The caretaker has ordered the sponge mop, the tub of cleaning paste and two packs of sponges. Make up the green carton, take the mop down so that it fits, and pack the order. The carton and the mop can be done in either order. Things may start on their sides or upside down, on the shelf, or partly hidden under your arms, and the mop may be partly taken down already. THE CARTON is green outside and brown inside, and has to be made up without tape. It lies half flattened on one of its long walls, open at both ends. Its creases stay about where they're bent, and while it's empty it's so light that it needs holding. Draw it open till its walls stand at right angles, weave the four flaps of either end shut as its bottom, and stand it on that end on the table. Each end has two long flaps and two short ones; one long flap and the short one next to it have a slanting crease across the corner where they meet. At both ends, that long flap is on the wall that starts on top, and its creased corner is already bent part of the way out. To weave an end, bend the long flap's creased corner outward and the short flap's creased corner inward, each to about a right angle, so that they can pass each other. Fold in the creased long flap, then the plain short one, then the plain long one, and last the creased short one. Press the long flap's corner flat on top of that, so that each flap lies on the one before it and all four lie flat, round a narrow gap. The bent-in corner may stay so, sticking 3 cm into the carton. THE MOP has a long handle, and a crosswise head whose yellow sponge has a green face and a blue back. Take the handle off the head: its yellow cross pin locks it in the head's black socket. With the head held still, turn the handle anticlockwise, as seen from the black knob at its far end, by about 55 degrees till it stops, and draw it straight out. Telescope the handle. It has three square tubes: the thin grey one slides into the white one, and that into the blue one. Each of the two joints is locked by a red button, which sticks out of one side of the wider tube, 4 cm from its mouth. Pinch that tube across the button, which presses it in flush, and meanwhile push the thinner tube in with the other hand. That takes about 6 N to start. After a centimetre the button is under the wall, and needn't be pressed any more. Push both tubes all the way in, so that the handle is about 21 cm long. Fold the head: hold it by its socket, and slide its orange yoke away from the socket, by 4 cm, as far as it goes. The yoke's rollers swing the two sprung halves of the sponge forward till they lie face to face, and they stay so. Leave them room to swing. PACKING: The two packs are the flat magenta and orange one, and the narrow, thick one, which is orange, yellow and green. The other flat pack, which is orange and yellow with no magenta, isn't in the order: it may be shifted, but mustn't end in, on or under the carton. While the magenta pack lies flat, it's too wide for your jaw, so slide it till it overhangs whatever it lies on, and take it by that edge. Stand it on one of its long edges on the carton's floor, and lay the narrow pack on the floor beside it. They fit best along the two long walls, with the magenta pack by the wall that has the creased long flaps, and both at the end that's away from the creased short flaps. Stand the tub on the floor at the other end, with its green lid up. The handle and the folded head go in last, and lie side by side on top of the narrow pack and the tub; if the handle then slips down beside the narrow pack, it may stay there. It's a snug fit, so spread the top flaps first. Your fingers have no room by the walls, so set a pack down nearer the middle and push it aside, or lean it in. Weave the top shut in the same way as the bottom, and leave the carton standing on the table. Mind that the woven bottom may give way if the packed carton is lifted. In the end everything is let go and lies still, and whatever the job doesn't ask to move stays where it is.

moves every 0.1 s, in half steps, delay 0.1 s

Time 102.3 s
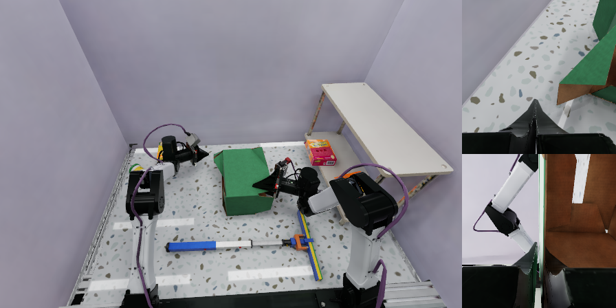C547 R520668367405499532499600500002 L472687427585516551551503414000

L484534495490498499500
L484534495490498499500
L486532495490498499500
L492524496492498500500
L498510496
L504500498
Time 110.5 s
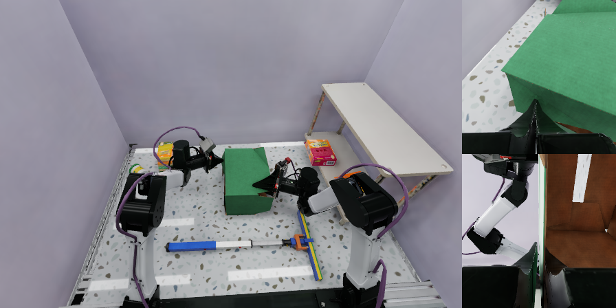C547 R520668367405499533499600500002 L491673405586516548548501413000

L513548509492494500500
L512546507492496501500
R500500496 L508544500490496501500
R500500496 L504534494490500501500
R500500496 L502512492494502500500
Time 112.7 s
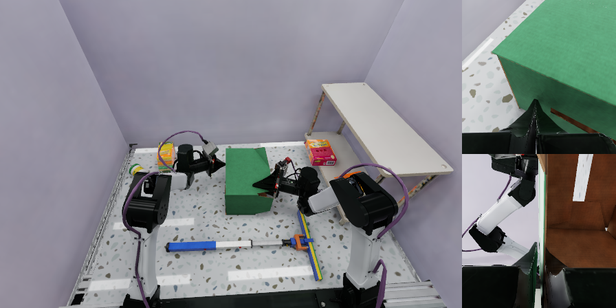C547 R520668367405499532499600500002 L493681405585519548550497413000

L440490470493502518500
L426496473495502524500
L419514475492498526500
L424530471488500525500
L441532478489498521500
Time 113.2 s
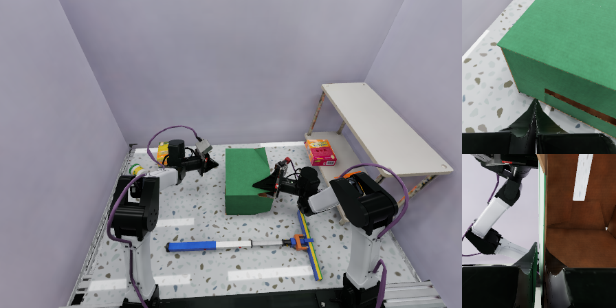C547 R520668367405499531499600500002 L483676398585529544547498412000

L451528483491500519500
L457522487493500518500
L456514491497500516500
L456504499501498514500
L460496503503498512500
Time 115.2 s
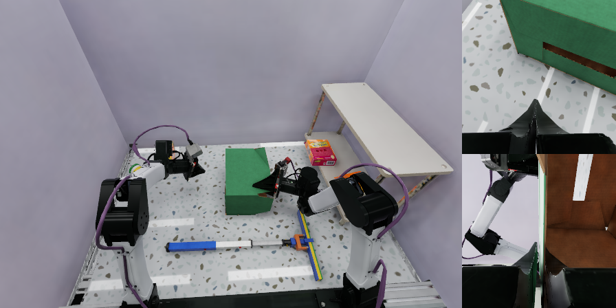C547 R520668367405499531499600500002 L471678393581542540545498411000

L498506504
L500504504
L500504502
hold
hold
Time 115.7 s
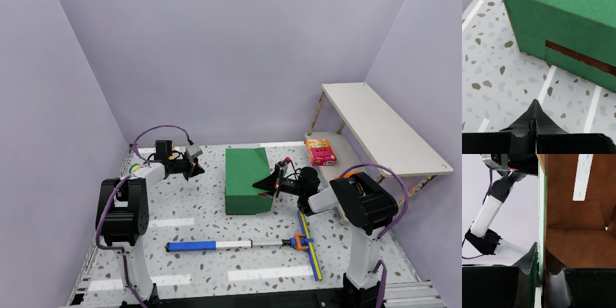C547 R520668367405499531499600500002 L471679393580543541546499411000

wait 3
R498486498500500494498 L488476499
R494474496501498486498 L474450498
R493460492503498480498 L462424498
R494460494505498482498 L466434492
R490452493507496478498 L470434462486490499514
R488442497512496473498 L480434437476480499507
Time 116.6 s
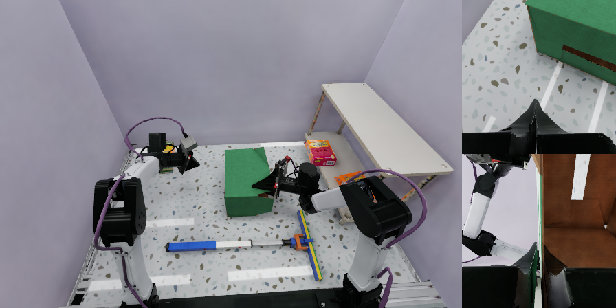C547 R519666365405508530507600498003 L465671396578543544549502413000

R484432495512494465498 L487444421468468500508
R485428491515494459498 L487462415464458502500
R485432489517494453498 L492494411458452501507
R485436487521492449498 L495518414452450501506
R487444485523492447498 L499526416450448501509
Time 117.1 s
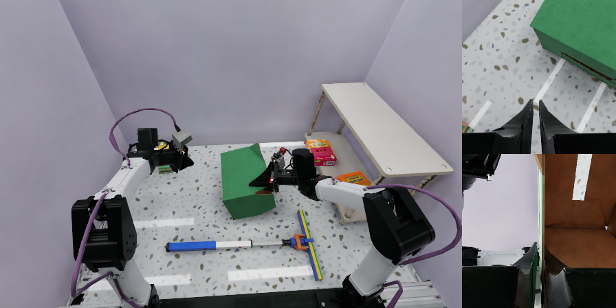C547 R515660362409533524533594498003 L462657385567550555566494425012

R489446485525492445498 L499524418452448501505
R493452486527492446498 L495518418454446503508
R495456488527492446498 L493516417454446503505
R495464492529492446498 L491518415454444503508
R492470498529492448498 L491524413454444503505
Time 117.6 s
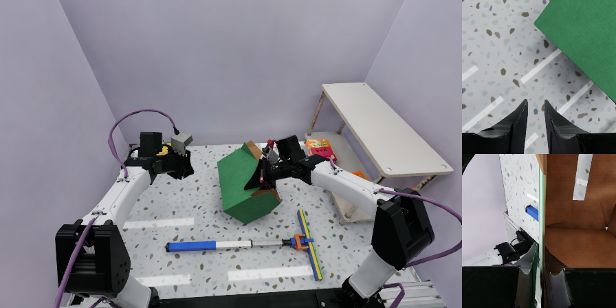C547 R511657355424562518564577506002 L462655374550562561584484448023

R488478503531492448498 L490528409452444505508
R490482505531492450498 L488528409452444505505
R492488507531492450498 L486526411452444505508
R493494510531492452498 L486522411454442505506
R493500512531494452498 L485514413457442507509
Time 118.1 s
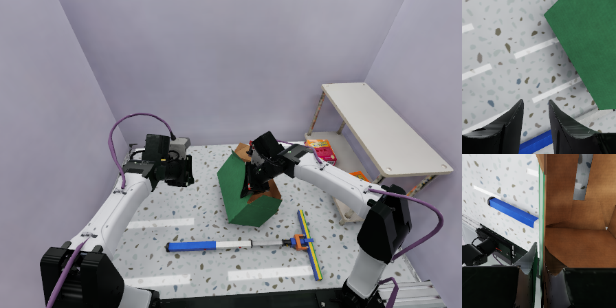C547 R507661349448584516585550518002 L461656361531576557595478478035

R493504514529494452498 L485504415459442507505
R495512516529496452498 L485494419463442508508
R495518520527496452498 L483492421465444508505
R502506524526500466498 L484498437472456506500
R502504528524502473498 L486502443476462506505
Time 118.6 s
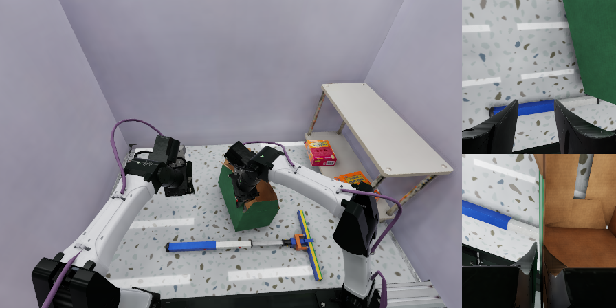C547 R504670345475595520594518530002 L461655349514587548597479509044

R504500532521504481498 L485502453480468507505
R496494534521502487498 L489500457482472507500
R488492535521502491498 L490498461484476505500
R480486531520500497498 L490498465486478505500
R476480533520500499498 L492502469488480505500
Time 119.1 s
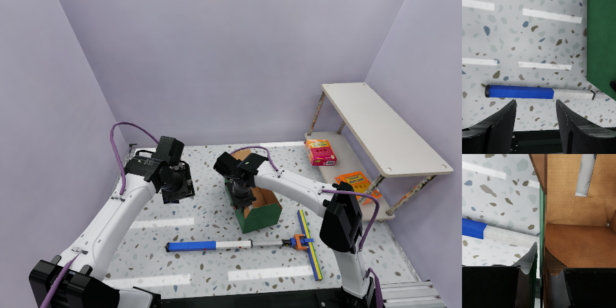C547 R507677344491597522595502532003 L460654343507591542595481524049

R478478535520502503498 L492502471490484505500
R478482535520502505498 L493502478492488505500
R480488533517502509498 L493502484494492506500
R480492535517502509498 L493500486494494504500
R480492535517502509498 L493500488496494504500
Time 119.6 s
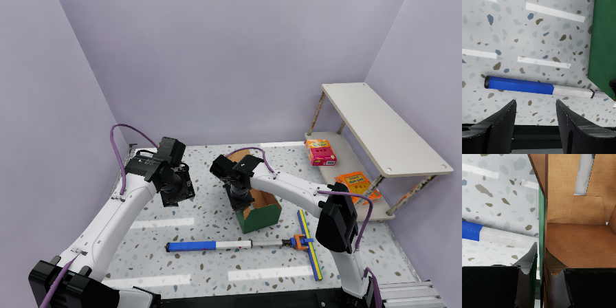C547 R506677344494597523595499532002 L460654341505592539594483529049

R480492535517502509498 L493502488496494504500
R480492535515502509498 L495502490496496504500
R480492535515502509498 L497502492
R480492533515502509498 L498500496
R480492533515502509498
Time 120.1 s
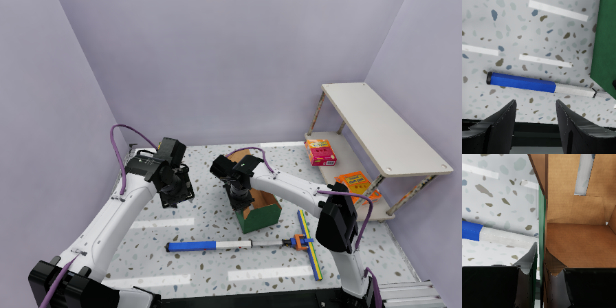C547 R506677344494597523595499532002 L459654340502593537594485531049

R480492533515502509498
R482492531515502509498
R482492527511502509498
R485492521509502509498
R487492519507502508498
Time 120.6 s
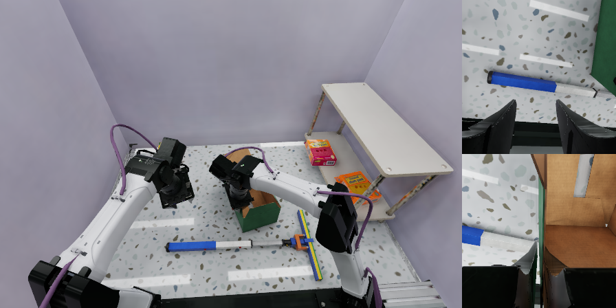C547 R506677345493596526595498532003 L459654340502593537594485531049

R487492519507502508498
R487492519507502508498
R487492519507502508498
R487492517507502508498
R487492515506500506498
R487492511506500506498
R490492507504500506498
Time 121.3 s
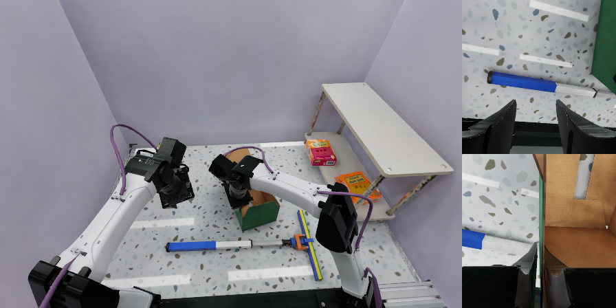C547 R504677348491595530595499532003 L459654340502593537594485531049

R496494500
R500496494
R502496492
R501496490
R501496490
R502496492
R502496492
R502496492
R502496492
R500496492
R502496492496500500530
R502496492496500500530
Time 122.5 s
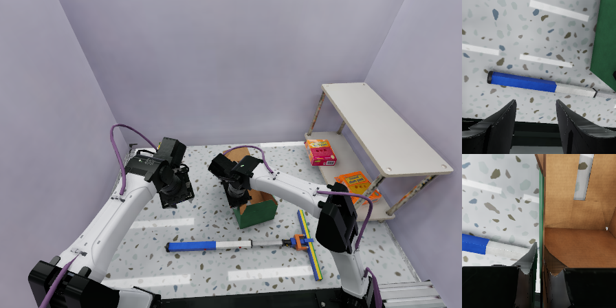C547 R503677348490595531595500532006 L459654340502593537594485531049

R504496494498500500526
R504496498
R504496500
R504496502
R504496502
R502496502
R502496502
R502496502
R502496502
R502496502
R502496502
R502496502
hold
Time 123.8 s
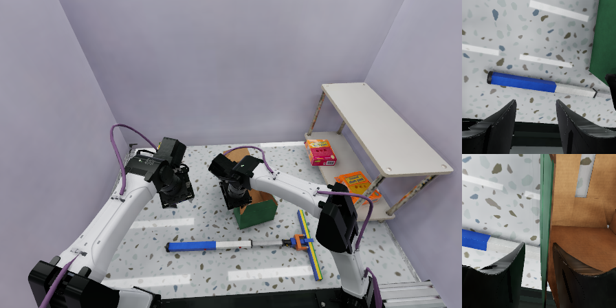C547 R503676347489595529595501532032 L459654340502593538594485531049

hold
hold
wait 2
R500472504502500502500
R498442506502500504500
R496432508504498506500
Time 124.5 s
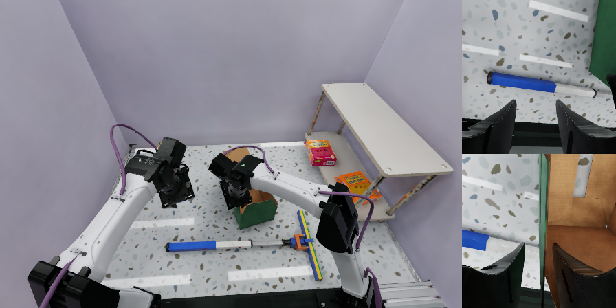C547 R504675347491595529595499532032 L459654340502593538594485531049

R491410515507498510500
R495412514505498508500
R499424510502498506500
R499422510502498506500
R500436508500496502500
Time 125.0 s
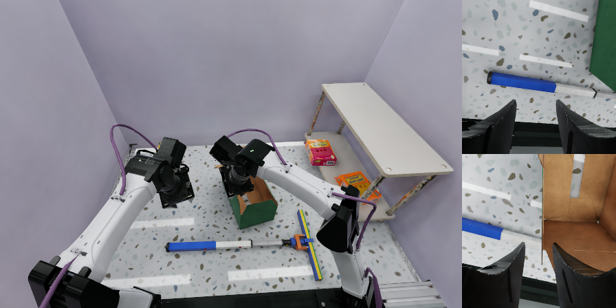C547 R502655350482591536595507531032 L459654340502593538594485531049

R500468504496496498500
R513502511486494503492 L527500510
R533534516478494507492 L557500518
R537540524473494512494 L575502525
R532518532478492525491 L580508527
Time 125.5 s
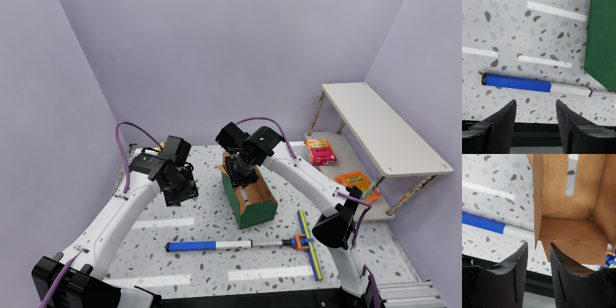C547 R507652352482593532595508530025 L465653341504592538595484528049

R516492535484490539492 L574510529498490502500
R506486528487486541494 L568506530500488502500
R508490531485486541492 L572506529500488502500
R506496530486486539493 L568506526500488502500
R504502528484484537495 L565508524498488504500
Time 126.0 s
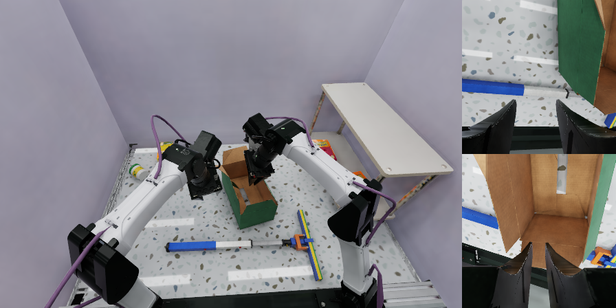C547 R518653359468592520593527525008 L484653348507592539595482527049

R495502518488486531500 L539510514496488506500
R491498513490486529492 L527510510496488506500
R487500511492486526492 L518512503494490508500
R489498511492486526500 L518510501496492508500
R491498513495488524500 L518512501496492508500
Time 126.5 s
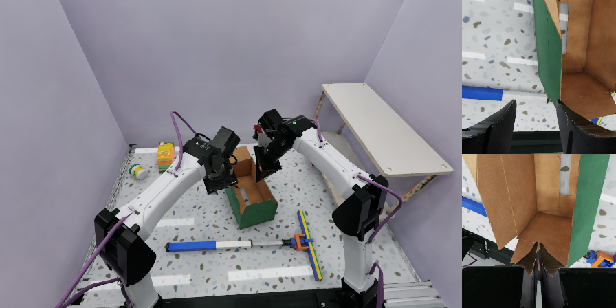C547 R522653362457589513589539525000 L494653352507591540594480529049

R493500516495490522500 L512514497493494510500
R489504513495490518500 L506512498493492510500
R487506511495490518500 L504512498493492510500
R485506509495490516500 L502514496493494510500
R487508511493492516500 L502514494493494510500
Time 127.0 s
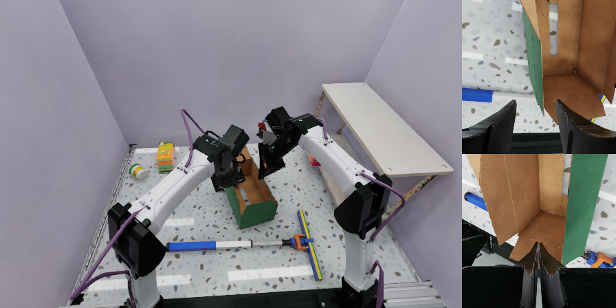C547 R524652364452587511586545525000 L498653354507591540593480529049

R489510511493492516500 L498514494493494510500
R485512509495492514500 L494514494495494510500
R484512507495492512500 L489514491495494510500
R482514507495492510500 L487514491495494510500
R480514507495492510500 L485514491496496508500
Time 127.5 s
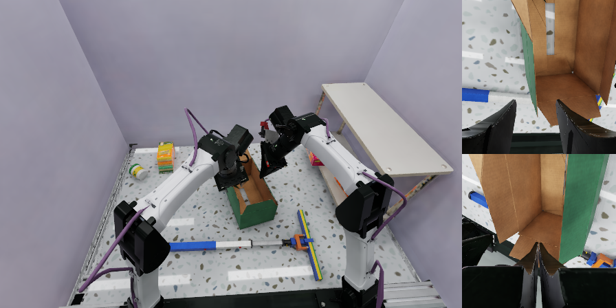C547 R525652365449586510585548524000 L500653354507591540593480530049

R482514507496492508500 L485514491494496508500
R484514507498494508500 L487514491496496508500
R487512509498496506500 L488514493496496508500
R492502507 L492512496496498506500
R496498504 L496510496
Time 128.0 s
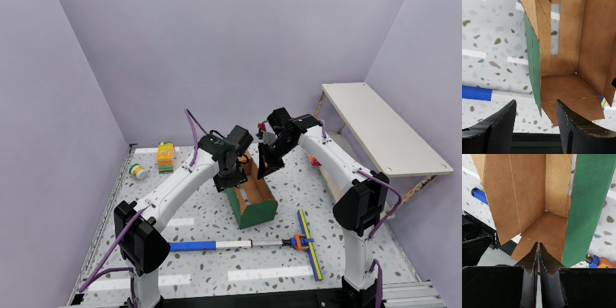C547 R523654365446584506582551526000 L499653353503592539593483532049

R500496504 L498508498
R500496502
R500496502
hold
hold
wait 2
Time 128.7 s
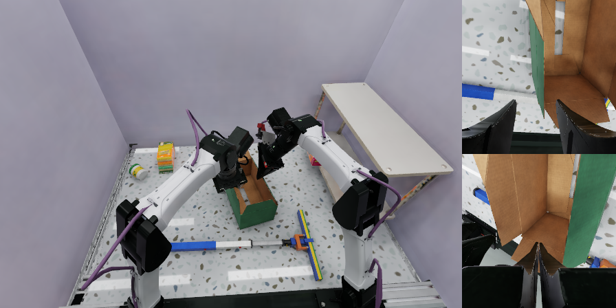C547 R522654365445583506582552526000 L498655353502593538593485532049

hold
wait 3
R502514502 L503522508
R504524504 L505540514
R502526504 L505542516
R504534500 L509540523502500500500
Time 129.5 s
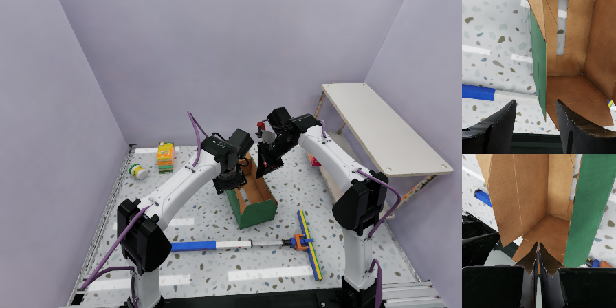C547 R522654366445583507581552527000 L498659353501593536594487532049

R506534498 L510534527
R508532500 L508534529
R508526500 L504536524
R506518500 L502528524
R506520498 L501518522504500498460
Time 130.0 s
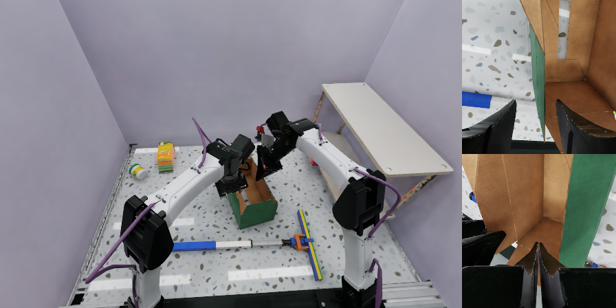C547 R522659367445583506582552526000 L500664355501593536594487532049

R506522496 L499510518504500498460
R508524497500498498500 L497506516502500498462
R508522497 L495506514502500500489
R508518497 L495506512502500500495
R508514495 L495506512
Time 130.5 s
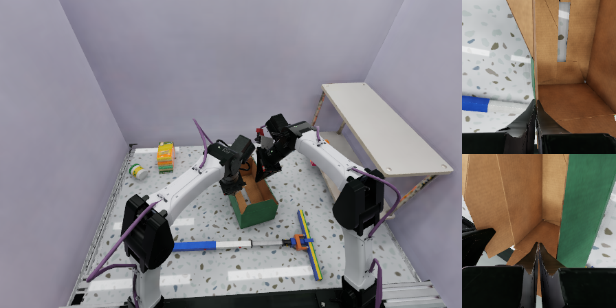C547 R522662368445583506582552526000 L500665355502593537594486532003

R508510495 L495506512
R508508493 L495506510
R508508493 L498504508
R508508493 L500504506
R508502493 L500504506
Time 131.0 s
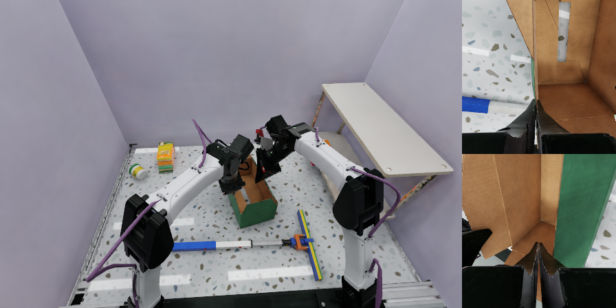C547 R522663368445584506582552526000 L500665356502593537594485532003

R506494494 L498504506
R506492496 L496504504
R504492496 L496504504
R502492498 L496504504
R500494498 L496504504
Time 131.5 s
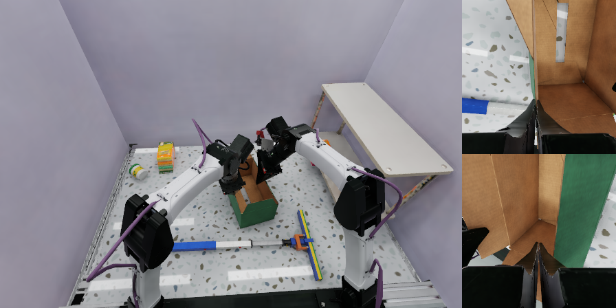C547 R523664367445584506582551527000 L500665356503593537594484532003

L496504504
L496504504
L496504504
L496504504
L496504504
L496504504
L496502504
R524496505 L494504502504498492498
R549492513 L490504501507498480498
R567492518 L488506499512500469498
